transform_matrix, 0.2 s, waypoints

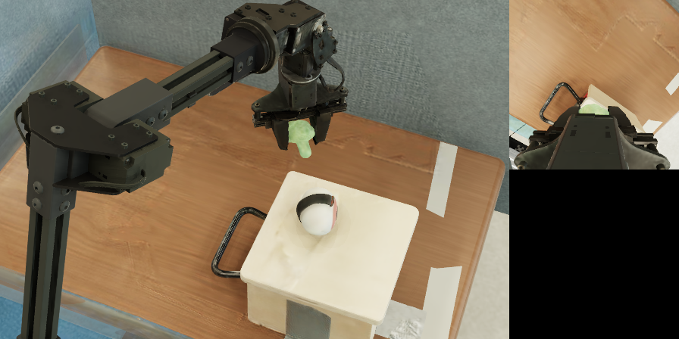R 372 -73 154, 0 0 -100, 65 -76 0, 30. Camera -190 -299 800, 58 29 -76, 44 -90 0
matrix: 0.757 0.654 -0.004 0.372 0.654 -0.757 -0.001 -0.073 -0.004 -0.002 -1.000 0.154; gripper: 0.030

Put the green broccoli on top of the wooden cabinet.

matrix: 0.762 0.647 -0.002 0.329 0.647 -0.762 0.003 -0.122 0.000 -0.003 -1.000 0.165; gripper: 0.022
